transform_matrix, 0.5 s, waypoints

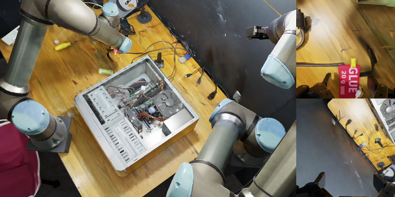R 256 -349 623, 49 0 -87, 0 100 1, 88. L 586 225 29, 0 0 -100, -4 100 0, 69. Camera -298 -14 1329, 40 2 -92, 7 -100 1
right matrix: -0.873 0.002 0.488 0.256 0.004 1.000 0.004 -0.349 -0.488 0.005 -0.873 0.623; gripper: 0.088
left matrix: -0.999 -0.036 0.003 0.586 -0.036 0.999 -0.001 0.225 -0.003 -0.001 -1.000 0.029; gripper: 0.069

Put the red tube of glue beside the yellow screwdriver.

left matrix: -0.999 -0.052 0.003 0.586 -0.052 0.999 -0.001 0.226 -0.002 -0.001 -1.000 0.009; gripper: 0.070
